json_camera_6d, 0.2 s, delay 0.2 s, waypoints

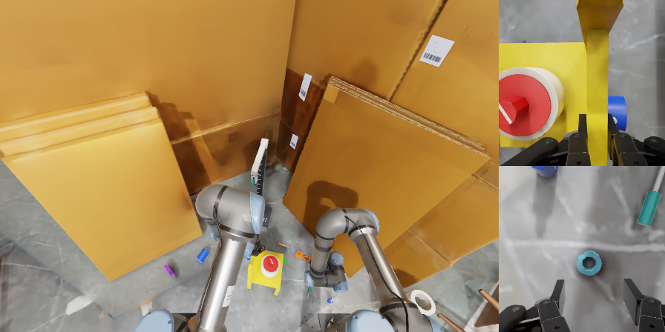R 480 728 1386, -2 70 72, -100 -7 5, 56. L 23 516 1227, 0 79 61, -98 -12 17, 18. Camera 1576, 2 -70 -72
{"right": {"position": [0.480, 0.728, 1.386], "rotation": [-0.089, 0.712, -0.696, -0.996, -0.075, 0.050], "gripper": 0.056}, "left": {"position": [0.023, 0.516, 1.227], "rotation": [-0.207, 0.597, -0.775, -0.978, -0.123, 0.166], "gripper": 0.018}}

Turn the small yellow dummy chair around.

{"right": {"position": [0.480, 0.728, 1.386], "rotation": [-0.087, 0.710, -0.699, -0.996, -0.073, 0.050], "gripper": 0.056}, "left": {"position": [0.024, 0.518, 1.229], "rotation": [-0.208, 0.598, -0.774, -0.978, -0.123, 0.167], "gripper": 0.004}}
